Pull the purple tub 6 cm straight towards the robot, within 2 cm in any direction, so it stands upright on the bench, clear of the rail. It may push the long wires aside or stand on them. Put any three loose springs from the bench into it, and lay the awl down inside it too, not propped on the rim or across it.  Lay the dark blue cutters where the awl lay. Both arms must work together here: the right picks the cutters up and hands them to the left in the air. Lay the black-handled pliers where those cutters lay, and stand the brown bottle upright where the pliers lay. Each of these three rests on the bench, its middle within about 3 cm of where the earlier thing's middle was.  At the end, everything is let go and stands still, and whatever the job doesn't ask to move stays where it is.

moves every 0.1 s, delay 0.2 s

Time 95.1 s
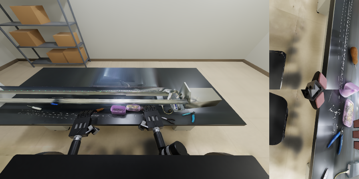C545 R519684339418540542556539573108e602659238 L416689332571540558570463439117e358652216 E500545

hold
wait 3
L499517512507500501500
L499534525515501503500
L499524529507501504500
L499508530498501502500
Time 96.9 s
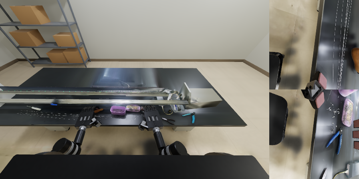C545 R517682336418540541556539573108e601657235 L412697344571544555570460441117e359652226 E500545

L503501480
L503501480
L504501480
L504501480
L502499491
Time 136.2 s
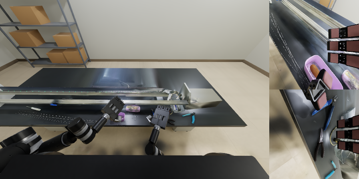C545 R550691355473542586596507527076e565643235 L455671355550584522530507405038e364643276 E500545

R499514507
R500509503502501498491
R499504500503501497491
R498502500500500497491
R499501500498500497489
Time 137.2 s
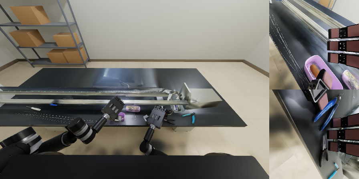C545 R548697358474544586596501528047e563640249 L455671355550584522530507405038e364643276 E500545

R496501487499478498500
R496501488499477498500e555520471
R495500488500477498500e560518482
R494500487500477498500
R494500488500477498500
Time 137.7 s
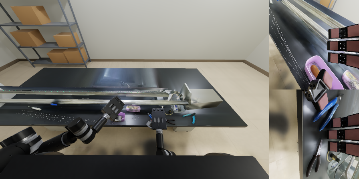C545 R544697352441545567575500566046e587652226 L455671355550584522530507405038e364643277 E500545

R495501488500477497500
R495501488500477497500
R494500487500477498500
R494500487500477498500
R499501494506487497505
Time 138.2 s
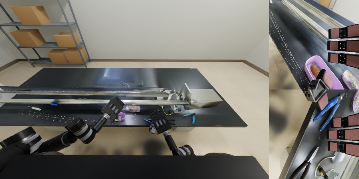C545 R538697344417547531536500593047e619656229 L455671355550584522530507405038e364643276 E500545

R502502500512498497505
R500504499511501499500e487503496
R499504498510500500500
R500503498505500500489
R500502499501500500489
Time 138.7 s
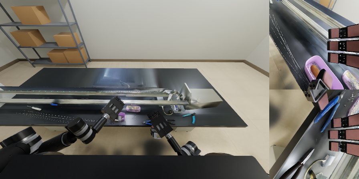C545 R538697342416545530525485596051e629655235 L455671355550584522530507405038e364643277 E500545

R500501500500500500492
R500502500500500500490
hold
hold
hold
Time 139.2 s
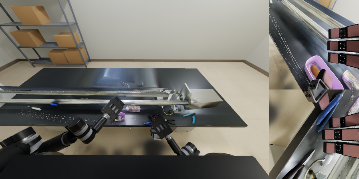C545 R538698342416544531525482595030e627655235 L455671355550584522530507405038e364644276 E500545

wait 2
R500498500 L510497500497496488520
R500495500 L519493501495492475520
R500491502 L521493500495491473505
R500488503 L522494499494490473500
R494481516 L522494500493490473500
R487475528 L522494500494491473500
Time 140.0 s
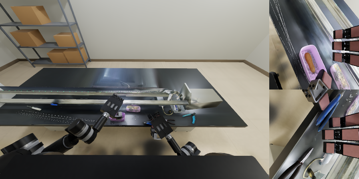C545 R538695343416544531525482595030e626655236 L464668356577559525541484410057e371649267 E500545

R484473523499504510500 L522494500494491473500
R483476513497508519500 L522494499494491473500
R482481504496511524500 L523494499494490473500
R482481500496513528500 L523495499494490473500
R481483498495513528500 L522494499494491473500
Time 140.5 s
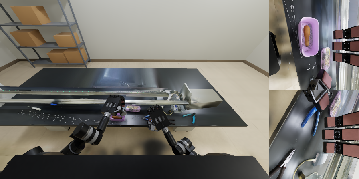C545 R530682352411524539538493592030e614656237 L477664356592516536539452422058e386654253 E500545

R480482498495512528500 L522494500494491473500
R480481499495512529500 L523494500494491473500
R480481499495513529500e439485489 L523494499493491474500
R480482498495513528500e441481492 L523494499494491474500
R480482498495513528500 L524493500494491473500
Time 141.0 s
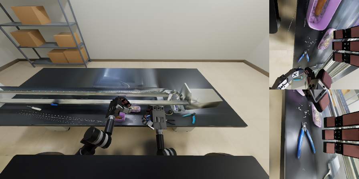C545 R521673352420485557554523581030e589654231 L488660356583477551521429433058e402655243 E500545

R479481499495512528500 L514498499496495486500
R480480499495512528500 L504500499
R488488499497507516500
R495497500499502504500 Le495501505
Le495501505
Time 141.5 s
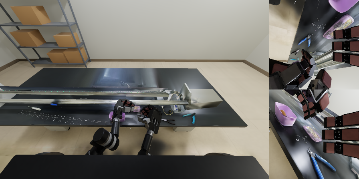C545 R511663351451457576549558565030e562643230 L495658356568459561506421439058e413652240 E500545

hold
hold
hold
hold
hold
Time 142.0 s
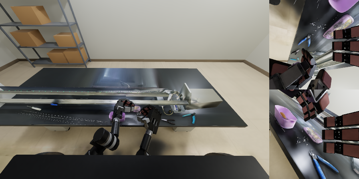C545 R511663351452456576550558565030e561642231 L495658356568459561506421439058e412653241 E500545

hold
hold
R511507499499494487505
R523513499498488475505
R528517497498486473511
R526518497498487474510
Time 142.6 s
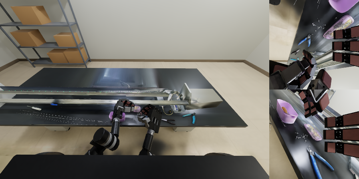C545 R514665351441465573553552567034e567645228 L495658356568459561506421439058e412653241 E500545

R526520497498487473512
R526521498498486472510
R526521498499487473512
R527523498499487473509
R527524499498486473517
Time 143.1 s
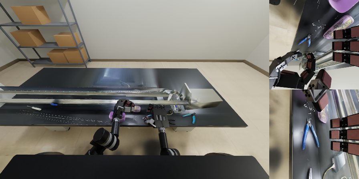C545 R527676350416507554554526580059e595654223 L495658356568459561506421439058e412653241 E500545

R527524500498486472514
R516513501499493484500
R504501501
hold
hold
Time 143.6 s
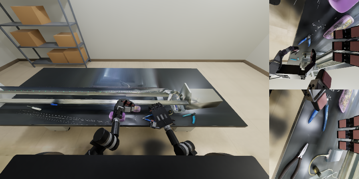C545 R538686349417542537544509589079e616656227 L495658356568459561506421439058e412653241 E500545

hold
R500509497502497501496
R500518493503495501500
R501524502502497499500
R501525511
R500515508501500500491
R500505501503500501491
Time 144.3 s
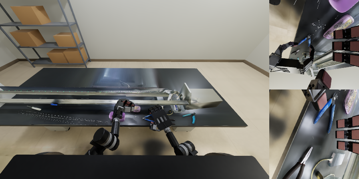C545 R538694349415540534540507591075e620656231 L495658356568459561506421439058e412653241 E500545

R500502499502500501491
R500502499500500500490
R499501499500500500492
R499501499500500500490
R498501491500495496500
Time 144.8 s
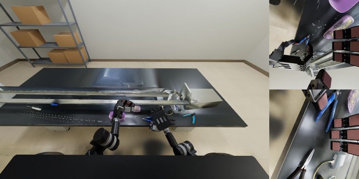C545 R538697350415539535540505591050e620656234 L495658356568459561506421439058e412653241 E500545

R497500483501491493500
R498500481502490492500
R498500481502489492500
R499501489506494495506
R500502497511499498506
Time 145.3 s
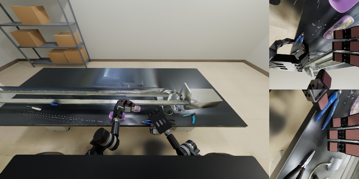C545 R537697343415546525528500596046e626655234 L495658356568459561506421439058e412653241 E500545

R499503498511500499500
R500504498510500499500
R500503499505500499500
Re495501496
Re497500496
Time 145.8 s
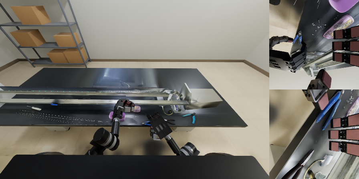C545 R537698341416545531525482595051e627655235 L495658356568459561506421439058e412653241 E500545

hold
hold
hold
hold
hold
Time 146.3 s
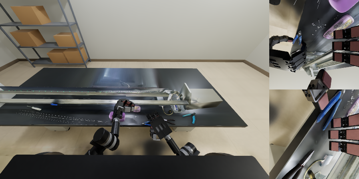C545 R536698341416545531525482595051e626656234 L495658356568459561506421439058e412653241 E500545

R500499500498500500510
R500499501496500499510
R499498501495500498512
R499498501494500497509
R497497500497500498500
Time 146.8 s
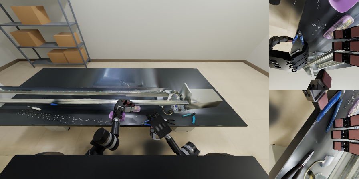C545 R536698342417547529525485596065e627655234 L495658356568459561506421439058e412653241 E500545

R495497500498500499500
R497499499501500501490
R500499499505500503490
R500501499505500503491
R500501499504500503489
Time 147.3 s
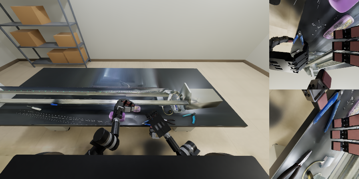C545 R535697342417548528525486596060e626655234 L495658356568459561506421439058e412653241 E500545

R500501499502500502492
R499501499500500500489
R499501499500500500491
R500501500500500500491
R500501500
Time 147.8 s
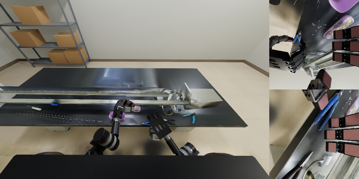C545 R535697341416544531526482595035e625656234 L495658356568459561506421439058e412653241 E500545

hold
hold
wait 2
R500498500
R500495500
R500492501
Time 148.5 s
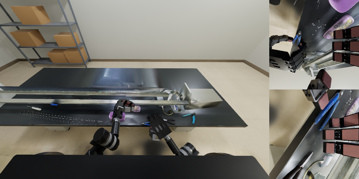C545 R535697341416544531525482595030e625656234 L495658356568459561506421439058e412653241 E500545

R500490503
R498489508
R496488513
R497492508
R500497502
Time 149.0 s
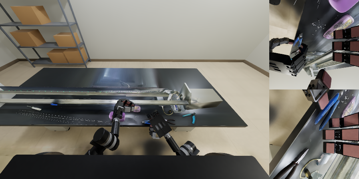C545 R535693344416544531525482595030e626656234 L495658356568459561506421439058e412653241 E500545

hold
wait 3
R493488511
R487476522
R487476516497504511500
R489483506494508522500
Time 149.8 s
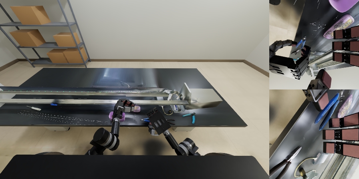C545 R532688348416545531525482595030e624656236 L495658356568459561506421439058e412653241 E500545

R488488501493509524500
R487487500493508524500
R486486500493508524500
R487486500493509523500e459497483
R486486499493509524500e458495483
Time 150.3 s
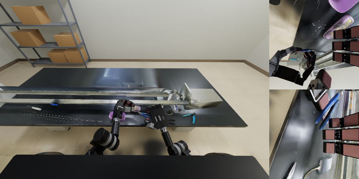C545 R526679351409513540541506591030e609656233 L495658356568459561506421439058e412653241 E500545

R487486499493509524500
R486486499493509524500
R486485500493509524500
R486485500492509524500
R486486499493508524500
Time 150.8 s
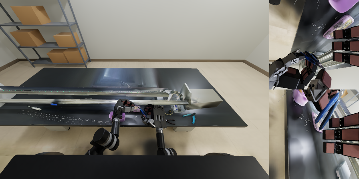C545 R519671351420479555545538581030e588653226 L495658356568459561506421439058e412653241 E500545

R486485499493508524500
R486485499493509524500
R492492499496505513500
R497498500
hold
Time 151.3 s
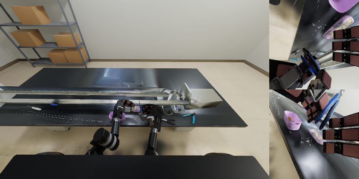C545 R512663351444457570534565568030e570646223 L495658356568459561506421439058e412653241 E500545

hold
hold
L518493498499500499500
L536485497
L530487498
L518494500
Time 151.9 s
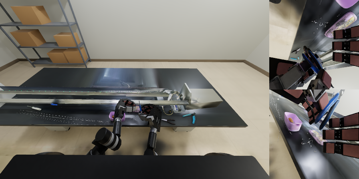C545 R512663351444457571534566567030e568646223 L502656356568459561506420440058e415651243 E500545

L508499503500500499492e500498515
L503501504500500500492e494500517
L501502504500500501490
L501502503500500500488
L501501502500500500490
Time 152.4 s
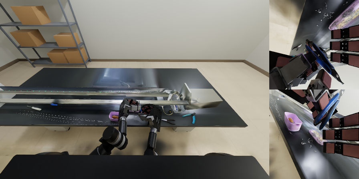C545 R512663351444457571534566567030e568646223 L507655357567459561506420440037e419649248 E500545

L500500501500500500489e495500509
L500499500500500500495e493501510
L500499500500500500493
hold
hold
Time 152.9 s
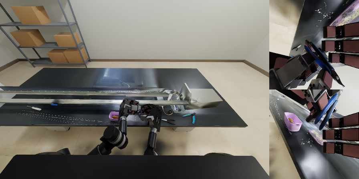C545 R512663351444457571534566567030e568646223 L507655357567459562506420441020e418649250 E500545

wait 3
R500500499500500500515
R500499499500500500515
R499499498500500500520
R499498497500500500515
R512496498500500500505
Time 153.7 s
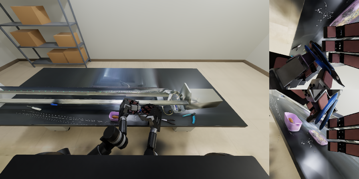C545 R512663351444457571534566567051e569646222 L507655357567459562505420441020e418649250 E500545

R524494500e520509492
R528494500e523509492
R527492499
R516496499
R504499500
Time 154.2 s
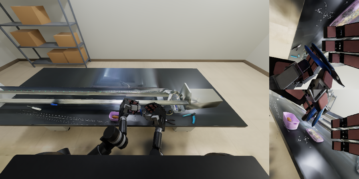C545 R523660351444457571534566567061e576648219 L507655357567459562505420441020e417650250 E500545

hold
hold
R523509494498500488516 L473503500505501510500
R545518487497501475516 L445507500510502521500
R553520485497502471505 L436509500511502524500
R552520485497501471500 L436509499511502523500
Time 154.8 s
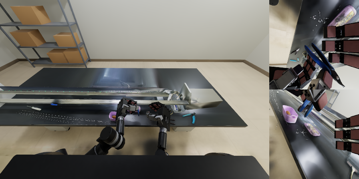C545 R531662349439466572543562566075e581649215 L499656357572464559514424436020e411651250 E500545

R552520485497501472500 L436509499511501523500
R553520486496502472500 L436509500511501524500
R551519486496501472500e521496480 L438508500510502523500
R552520485497501472500 L436509499510502523500
R553521486497502472500 L437509499511502523500
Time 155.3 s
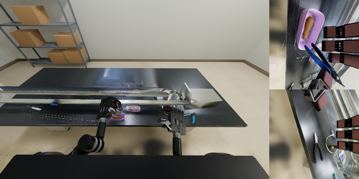C545 R559673341433508574572533561077e597650204 L465660357585489551540452422020e380655247 E500545

R551520486496501472500 L437509500511501524500
R528510492498500485500 L438511500511501525500
R506502498 L438513500511502526500
Re495499498 L447522503511502525500
Re494498498 L455531506511502525500e483493491
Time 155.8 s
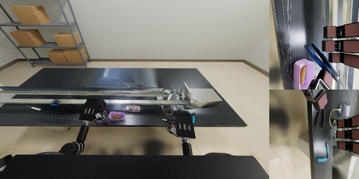C545 R581682335444537574581504559077e607649198 L431665356586518548550491414020e352650243 E500545

L470540509510502524500e502502496
L479550510510501524500
L493533507506501513500
L502515503
L502511502e516508492
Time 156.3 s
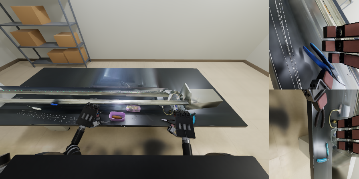C545 R581682335444537574581504559077e606648197 L413686361573544552543529415020e347648243 E500545

L502511502e519509489
L500508501500499500512
L501501501500500500512
L500499500500500500514
L499499500500500500511e510504488
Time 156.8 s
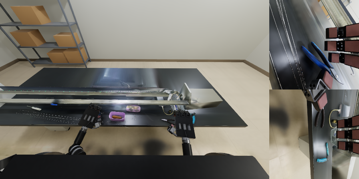C545 R580682335444537574581504559077e606648197 L414690361573544552543529415031e352651242 E500545

Le510504488
hold
hold
hold
hold
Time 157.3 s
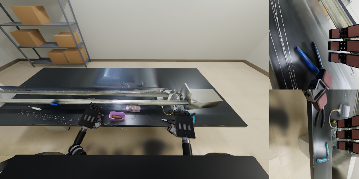C545 R580682335444537574581504559077e606648197 L414689361573544552543530415042e354651240 E500545

hold
hold
hold
hold
hold
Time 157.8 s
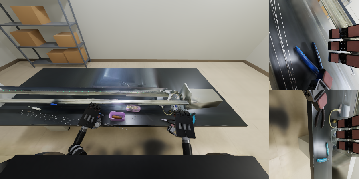C545 R580682335444537574581504559077e606648197 L414689361573544552543529415042e356652237 E500545

L502497486494494494507
L504494472487489488507
L505496466486488485512
L506499465486487485512
L509503465485487485515
L510504465486487485512
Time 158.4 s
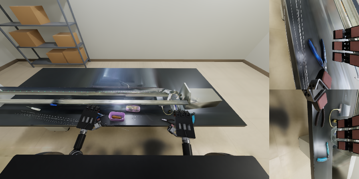C545 R580682335444537574581504559077e606648197 L416688348571541557561503421061e365652220 E500545

L512508466486487485521
L514510465485487485517
L508512480492493492505
L502514495498498497500
L499508511
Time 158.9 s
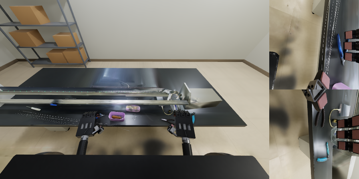C545 R580682336444537574581504559077e606648197 L421692333568539562573471438091e385650201 E500545

L499502521
L500499524
L500500524
L500500523
L500500524
